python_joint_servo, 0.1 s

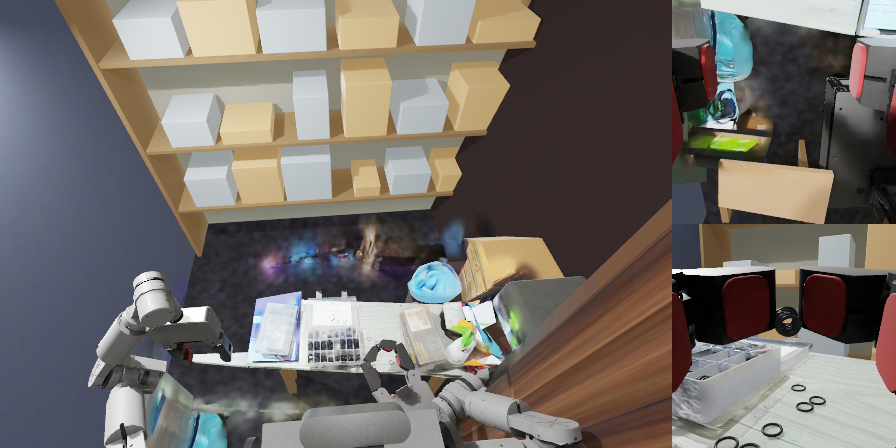R joints -66 106 65 63 8 -137 1, 396 -123 100, 90 38 23, 39 -92 -1, 2. L joints -148 -62 126 -112 -73 133 -65, 376 428 144, -1 0 -100, -4 -100 0, 106. Camera -47 22 1266, 65 -3 -76, -7 -100 -2
right.servo_j([-1.145, 1.853, 1.138, 1.098, 0.137, -2.399, 0.023])
right.gripper.move(0.002)
left.servo_j([-2.583, -1.090, 2.200, -1.963, -1.266, 2.326, -1.130])
left.gripper.move(0.106)

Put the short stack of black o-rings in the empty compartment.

right.servo_j([-1.152, 1.863, 1.175, 1.091, 0.119, -2.381, -0.004])
right.gripper.move(0.001)
